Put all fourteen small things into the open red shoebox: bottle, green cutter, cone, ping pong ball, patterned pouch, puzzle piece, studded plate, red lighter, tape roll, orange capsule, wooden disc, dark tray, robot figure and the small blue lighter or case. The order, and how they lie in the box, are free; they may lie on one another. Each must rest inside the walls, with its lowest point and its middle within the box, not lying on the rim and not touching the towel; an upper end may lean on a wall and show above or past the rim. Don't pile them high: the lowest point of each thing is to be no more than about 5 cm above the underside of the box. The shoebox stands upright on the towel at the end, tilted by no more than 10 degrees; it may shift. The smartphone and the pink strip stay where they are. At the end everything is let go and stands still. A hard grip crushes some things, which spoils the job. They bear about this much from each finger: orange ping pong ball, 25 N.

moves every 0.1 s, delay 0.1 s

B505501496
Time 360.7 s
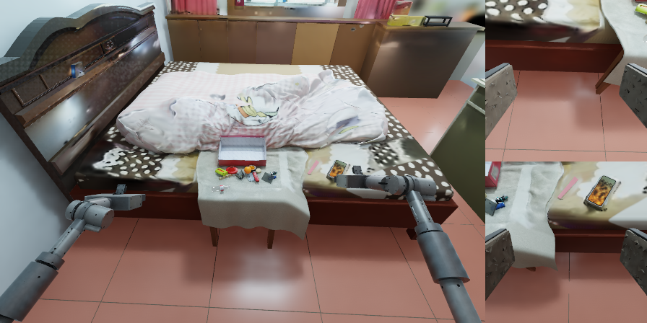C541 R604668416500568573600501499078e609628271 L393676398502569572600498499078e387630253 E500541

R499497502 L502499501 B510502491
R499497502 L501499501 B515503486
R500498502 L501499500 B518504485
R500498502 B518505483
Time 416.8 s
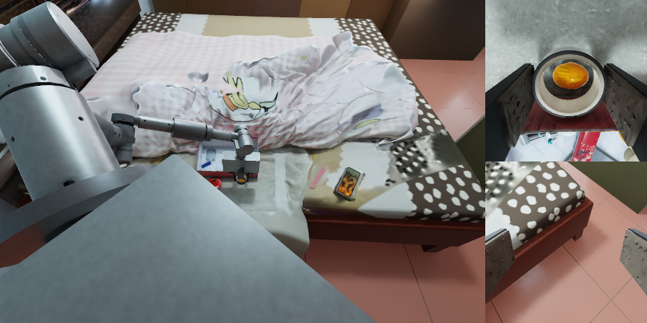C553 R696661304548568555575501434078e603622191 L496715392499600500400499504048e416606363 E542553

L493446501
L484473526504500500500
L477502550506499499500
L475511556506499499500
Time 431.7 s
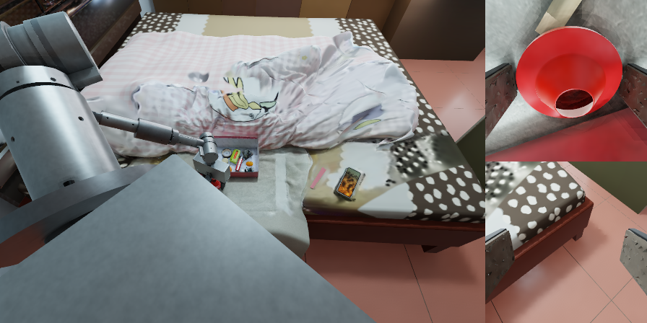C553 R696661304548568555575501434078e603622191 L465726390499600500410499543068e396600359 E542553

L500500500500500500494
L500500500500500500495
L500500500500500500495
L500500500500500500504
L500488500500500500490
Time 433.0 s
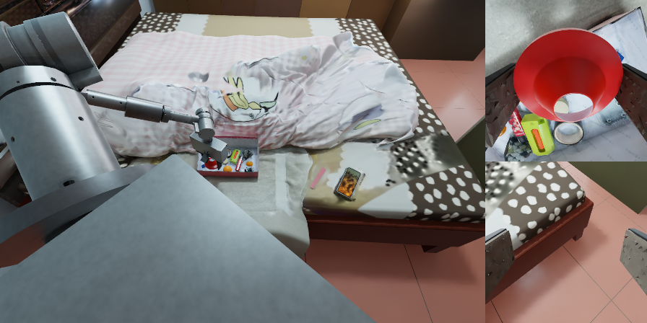C553 R696661304548568555575501434078e603622191 L462706407499600508413495549068e390590366 E542553

L493513557506504500500
L497518539503502500500
L498523521501501500500
L502520508
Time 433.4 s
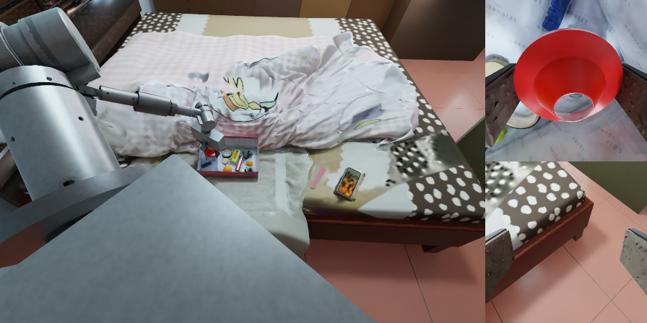C553 R696661304548568555575501434078e603622191 L459713427499599515416491553068e397591371 E542553

L501513504
L502507501
L501502500
hold
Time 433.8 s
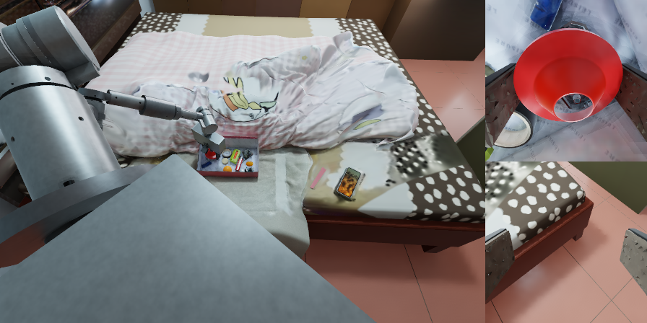C553 R696661304548568555575501434078e603622191 L459718429499599515416491554068e401593370 E542553

hold
hold
L500500500500500500514
L500499500500500500510
L500488497
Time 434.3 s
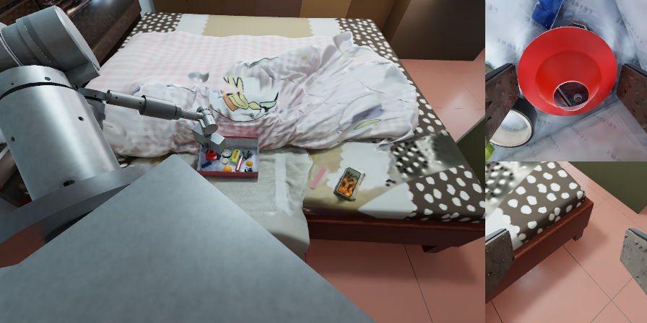C553 R696661304548568555575501434078e603622191 L459718429499599515416491554078e399592370 E542553

L500477494
L497470484500485499500
L497467472500470498500
L496476469499463498500e480500486
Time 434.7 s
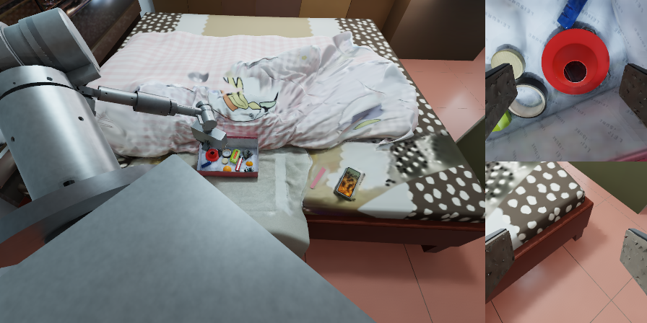C553 R696661304548568555575501434078e603622191 L461706422498599515406494533078e394591368 E542553

L496487470499459497500e487507483
L497492471499458497490
L497495471499458497490
L497497473499458497486
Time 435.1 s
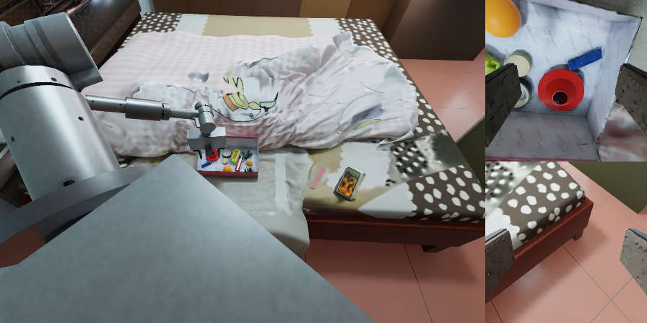C553 R696661304548568555575501434078e603622191 L460702411495599512403498477070e389594361 E542553

L497498472499458497489
L498499473499458497485
L498499474499458497488
L498499473499458497485
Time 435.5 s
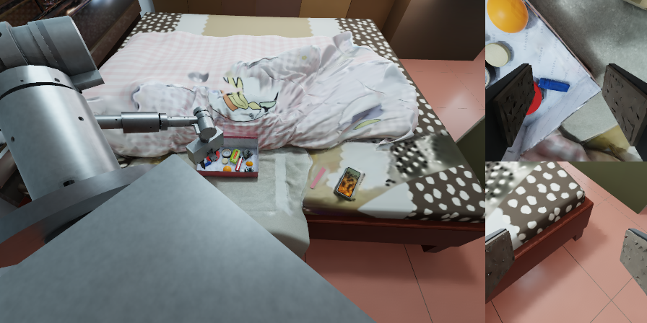C553 R696661304548568555575501434078e603622191 L459701400494600507437502422049e388602349 E542553

L498499471498457496488
L498499470498457496487
L499500469499458497490
L498506467499458497500
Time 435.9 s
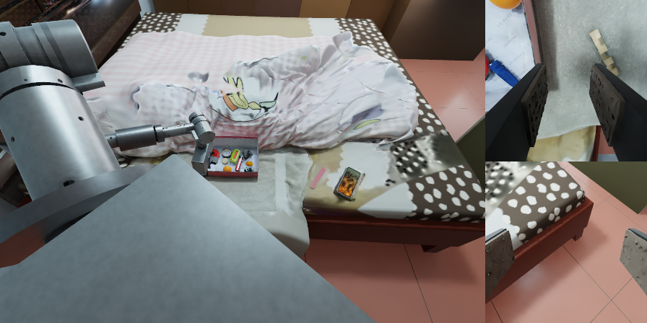C553 R696661304548568555575501434078e603622191 L459700387497600502507502400028e390609331 E542553

L498512464499457497500
L498521476499474498500
L499528489499491499500
L499523497
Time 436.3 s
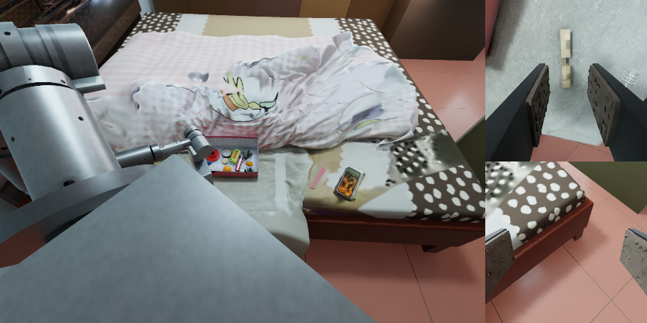C553 R696661304548568555575501434078e603622191 L457709376499600499546500411028e393614316 E542553

L500516499
L500508500
hold
hold
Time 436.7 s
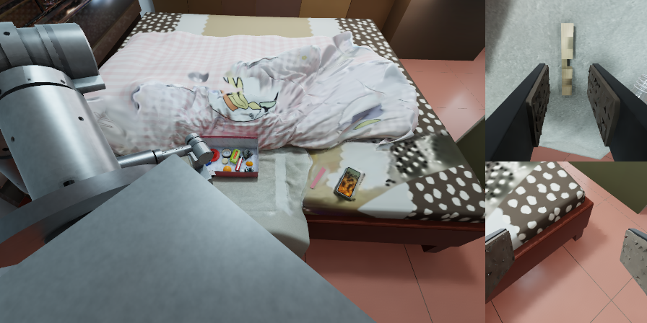C553 R696661304548568555575501434078e603622191 L457713376499600499547500412028e394614316 E542553

hold
L500510500
L500521500
L500524500
L500523501
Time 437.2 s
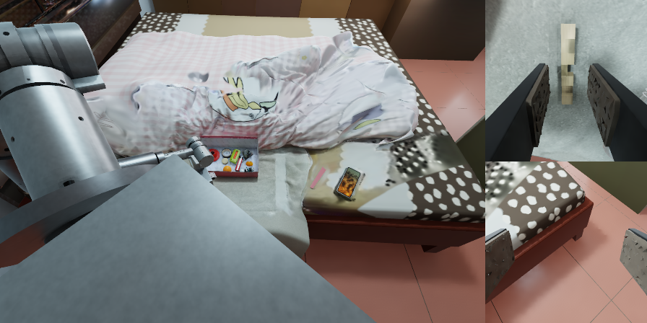C553 R696661304548568555575501434078e603622191 L457718376499600499547500412028e395615316 E542553

L500518500
L501513500
L501506500499501500480
L500501500499501500480
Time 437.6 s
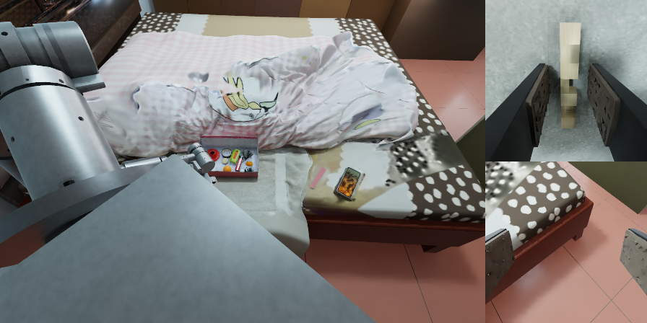C553 R696661304548568555575501434078e603622191 L457725376499600499547500412020e397616317 E542553

L500500500500500500495
hold
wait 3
L500488500
L500476500
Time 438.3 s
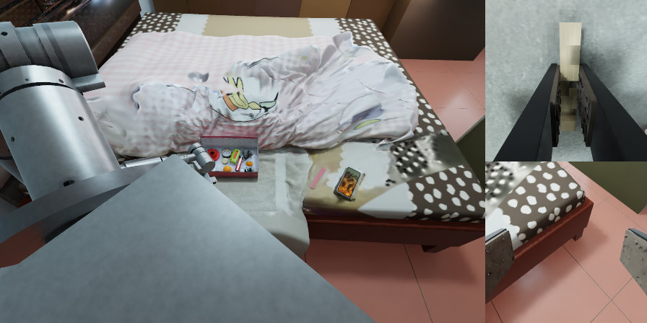C553 R696661304548568555575501434078e603622191 L458725376499600499546499411011e397616317 E542553

L503464511502499500500
L506456521503499500500
L512463537505499499500
L515473549507498499500
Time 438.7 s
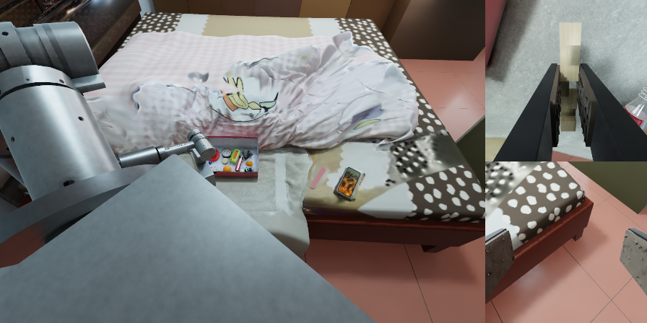C553 R696661304548568555575501434078e603622191 L460710383499600502547502412011e396615320 E542553

L518480553507498500500
L518485554506499500500
L513515538504499499490
L506544521503499499490
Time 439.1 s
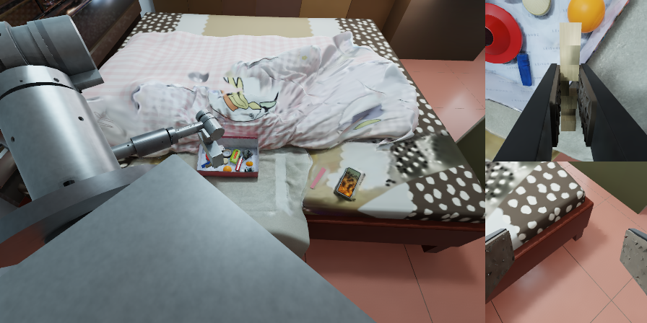C553 R696661304548568555575501433078e603622191 L467704405500599512549510414011e402616331 E542553

L503544510501500500504
L502531506
L502522504500500500490
L502514502
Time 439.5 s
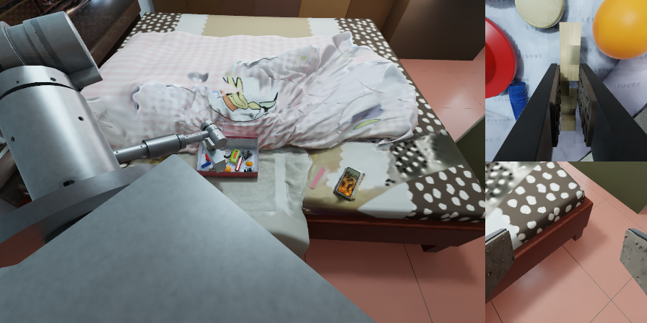C553 R696661304548568555575501434078e603622191 L466720409500599513550511414011e407617335 E542553

L500507501500500500504
hold
L501499500500500500490
hold
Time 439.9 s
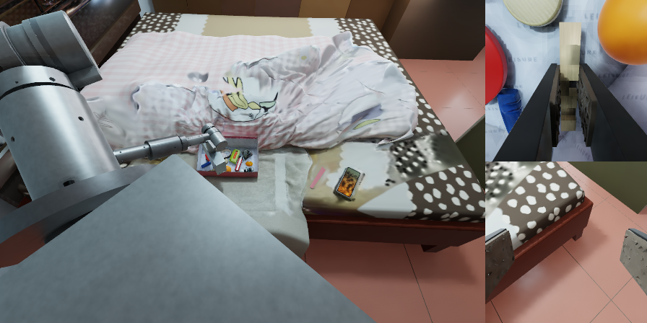C553 R696661304548568555575501434078e603622191 L466723409500599513550511414011e409618335 E542553

L500500500500500500504
L500500500500500500514
L500499500500500500510
L500486498
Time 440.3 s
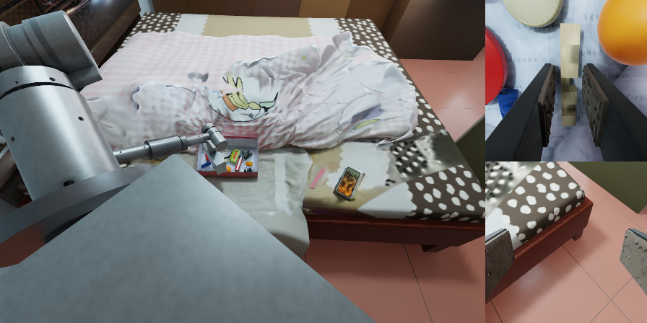C553 R696661304548568555575501434078e603622191 L466723409500599513550511414021e408617335 E542553

L500473496
L499457492500501500500
L498444488499502500500
L490460468498505500500
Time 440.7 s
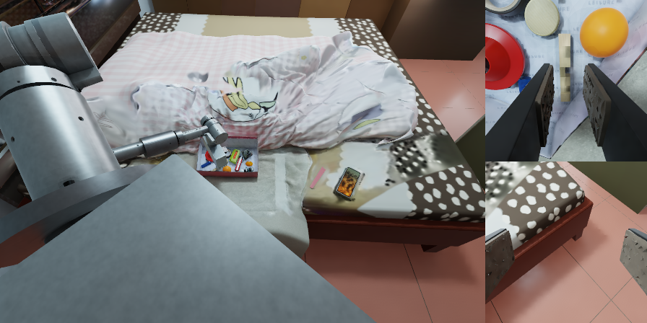C553 R696661304548568555575501434078e603622191 L468708407501599513549511413021e404616332 E542553

L484481449497507501500
L480494439495508501514
L478501437495509501514
L479502436495509502515
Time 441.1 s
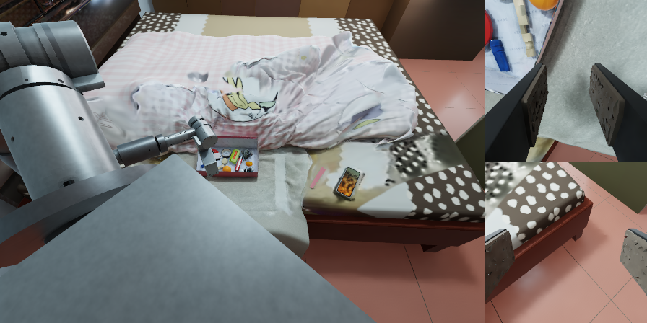C553 R696661304548568555575501434078e603622191 L463699386501600508539507408033e393613321 E542553

L479501437495509502511
L480506439496508501500
L481512441496507501500
L488522464497504500500
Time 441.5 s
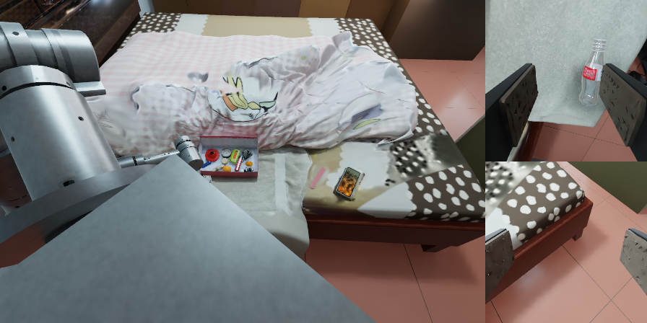C553 R696661304548568555575501434078e603622191 L455701360500600501526501404046e384608306 E542553

L494530485
L499525497
L501516500
L500508500
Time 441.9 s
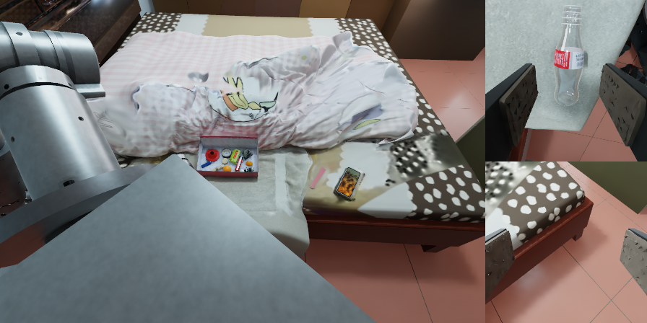C553 R696661304548568555575501434078e603622191 L452712353500600499525499403046e383606300 E542553

hold
hold
hold
L499510500500502501500
L499519500500505501500
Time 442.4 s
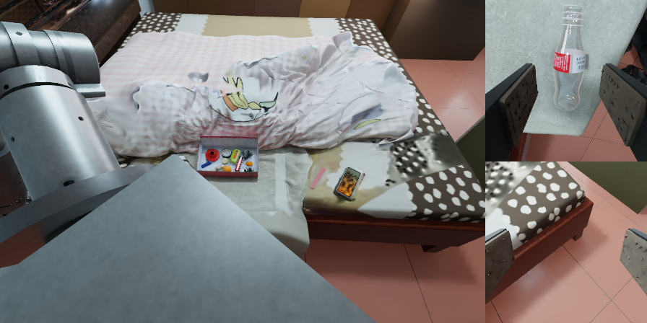C553 R696661304548568555575501434078e603622191 L452715353499600499523499403046e384607301 E542553

L500520500500503500500
L500519499
L501515499
L501512500
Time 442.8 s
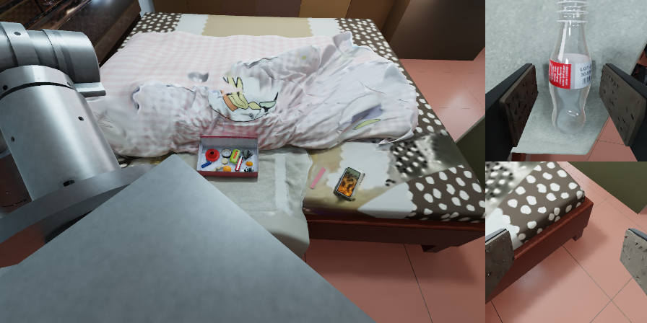C553 R696661304548568555575501434078e603622191 L452722353499600499520500402046e386609302 E542553

L501506500500500500478
L500501500500500500478
L500500500500500500492
L500500500500500500494
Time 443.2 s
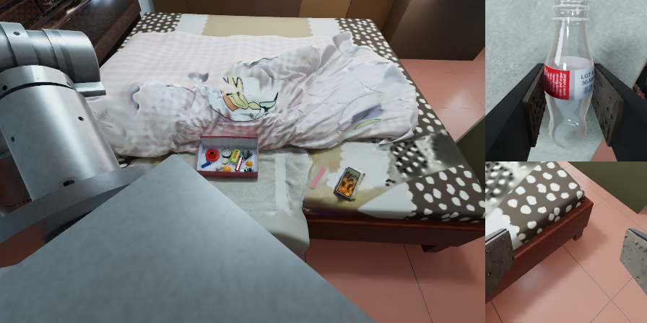C553 R696661304548568555575501434078e603622191 L451724352499600499520499402030e387609303 E542553

L500500500500500500495
L500500500500500500495
L500488500500500500504
L500476500
L501463509501498500500
L502454519501497500500
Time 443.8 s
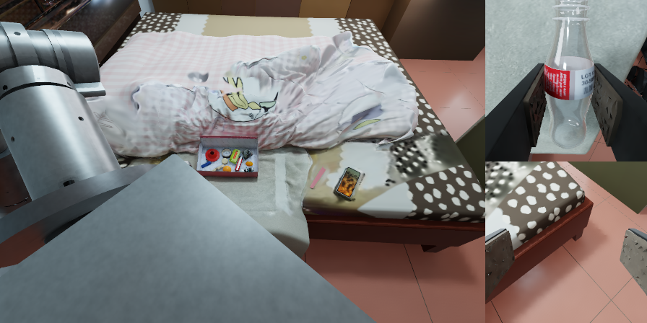C553 R696661304548568555575501434078e603622191 L453717353500600500520500402029e386609303 E542553

L505467537502495500500
L508481553504493499500
L511486560505492499500
L511487559504491499500
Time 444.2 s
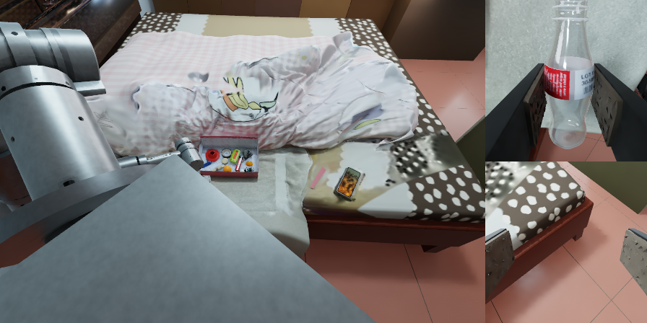C553 R696661304548568555575501434078e603622191 L455704373500600504530504405029e387610311 E542553

L512486559504491499500
L511486560505491499500
L511490560504492499500
L512494559504493499500
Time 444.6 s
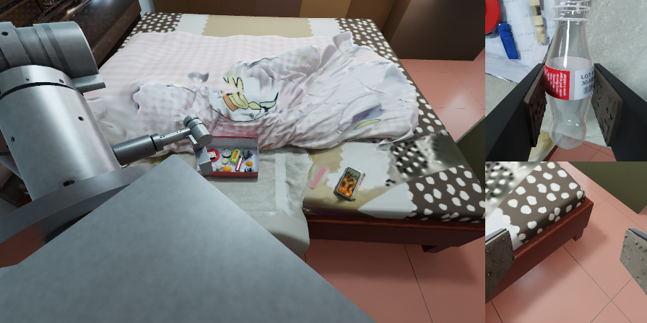C553 R696661304548568555575501434078e603622191 L458700398500599510543509410029e395614325 E542553

L509520542503495499500
L505546522501497499500
L502545510
L501534506
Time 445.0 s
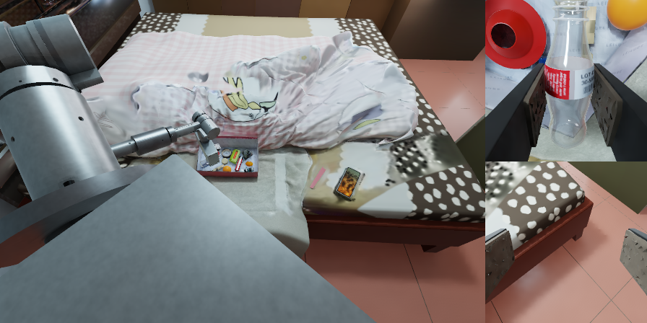C553 R696661304548568555575501434078e603622191 L460711410499599512548511413029e402616333 E542553

L501523503
L501515502
L501506501
hold
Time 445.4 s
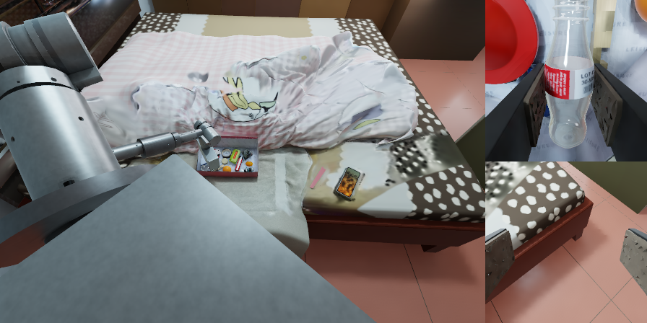C553 R696661304548568555575501434078e603622191 L460720412500599512548511413029e405616335 E542553

hold
hold
hold
L500500500500500500514
L500499501500500500510
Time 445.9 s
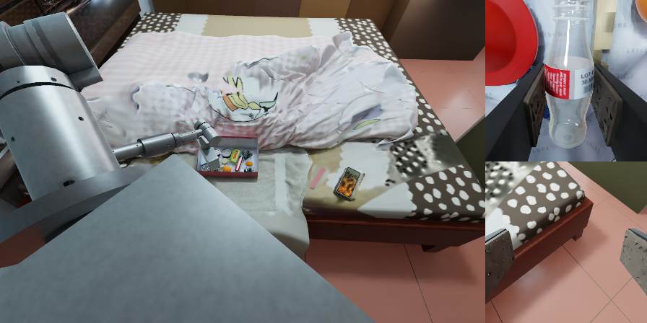C553 R696661304548568555575501434078e603622191 L460720412500599513548511413033e405616335 E542553

L500486498
L500473496
L495457490
L492443486
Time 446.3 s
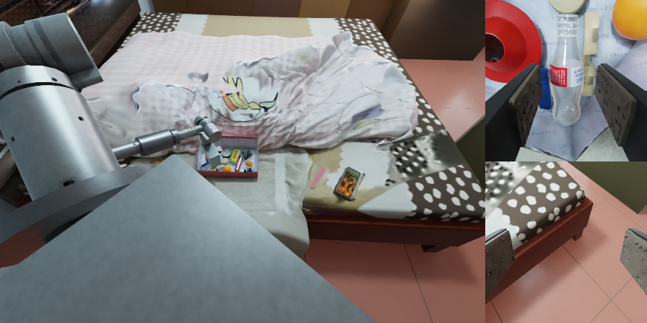C553 R696661304548568555575501434078e603622191 L462711411501599513548511413039e402616333 E542553

L479449475496500500514
L466459466493500501514
L459470462493500501529
L455479459493499500525
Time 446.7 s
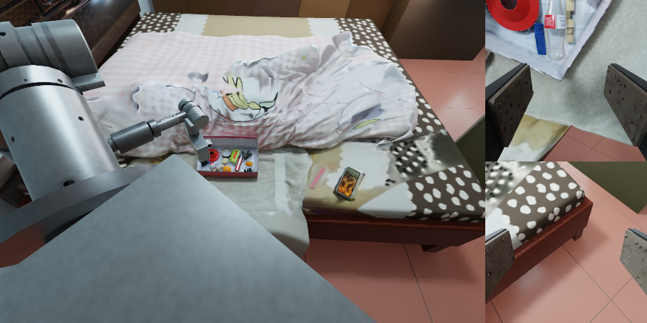C553 R696661304548568555575501434078e603622191 L452691399500600507548506412062e391612326 E542553

L465486467495499500508
L473490476497500501500
L485496487
L495500496
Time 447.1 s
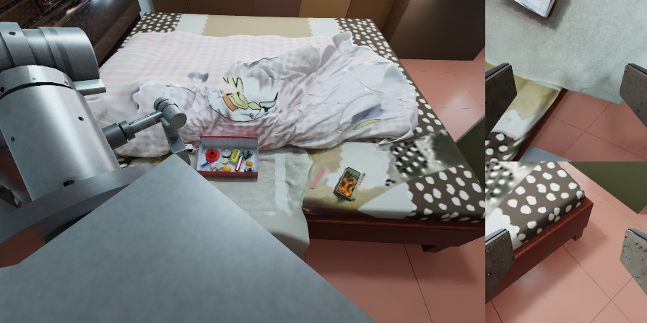C553 R696661304548568555575501434078e603622191 L437686386499600500548500412079e381606316 E542553

L500500500
hold
hold
hold
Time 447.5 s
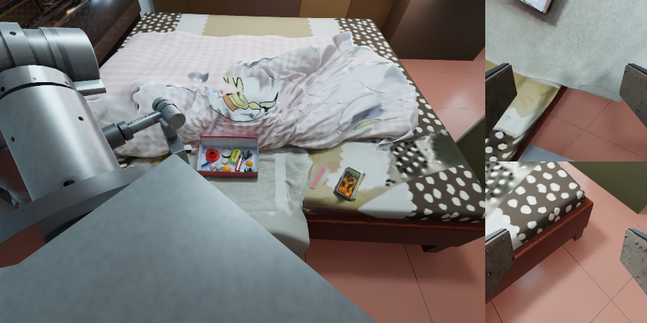C553 R696661304548568555575501434078e603622191 L437686386499600500548500412079e380606315 E542553

hold
hold
hold
hold
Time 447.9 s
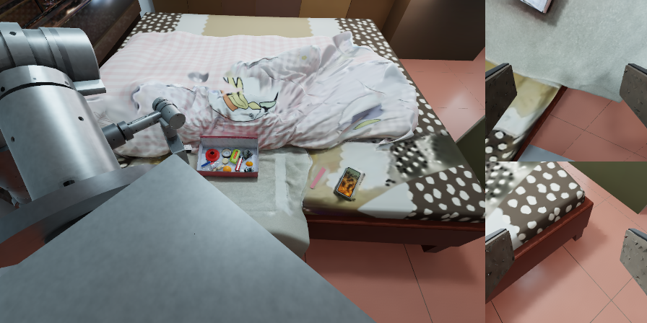C553 R696661304548568555575501434078e603622191 L437686386499600500548500412079e380606315 E542553

hold
hold
hold
hold
